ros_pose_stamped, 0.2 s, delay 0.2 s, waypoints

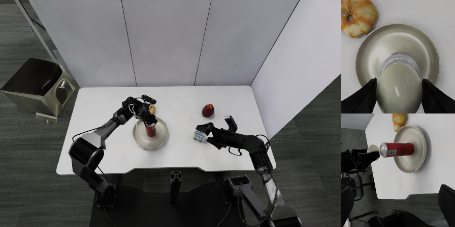R 182 -151 291, 48 67 -57, -19 -55 -81, 92. L 318 110 190, 27 -16 -95, -52 -86 0, 46. Camera -200 16 1060, 54 -2 -84, -2 -100 2
right_pose: {position: {x: 0.1822, y: -0.1514, z: 0.2908}, orientation: {x: -0.863, y: 0.199, z: -0.181, w: 0.428}}
right_gripper: {position: 0.0921}
left_pose: {position: {x: 0.3181, y: 0.1102, z: 0.1901}, orientation: {x: 0.951, y: -0.265, z: 0.152, w: 0.042}}
left_gripper: {position: 0.0460}

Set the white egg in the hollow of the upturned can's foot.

right_pose: {position: {x: 0.1823, y: -0.1512, z: 0.2905}, orientation: {x: -0.862, y: 0.204, z: -0.178, w: 0.428}}
right_gripper: {position: 0.0920}
left_pose: {position: {x: 0.3277, y: 0.1037, z: 0.1802}, orientation: {x: 0.953, y: -0.259, z: 0.152, w: 0.041}}
left_gripper: {position: 0.0407}
